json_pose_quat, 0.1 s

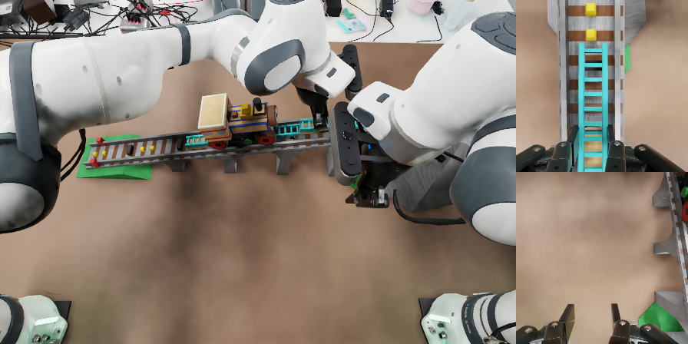R 229 -195 325, 1 13 -99, 100 -2 0, 42. L 448 -185 229, -1 -35 -94, -100 3 0, 31. Camera -1 -5 847, 45 -3 -89, 0 -100 3
{"right": {"position": [0.229, -0.195, 0.325], "rotation": [0.044, -0.713, -0.698, -0.047], "gripper": 0.042}, "left": {"position": [0.448, -0.185, 0.229], "rotation": [0.126, 0.687, -0.705, 0.124], "gripper": 0.031}}

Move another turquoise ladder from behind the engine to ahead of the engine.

{"left": {"position": [0.451, -0.189, 0.217], "rotation": [0.130, 0.687, -0.704, 0.128], "gripper": 0.000}}
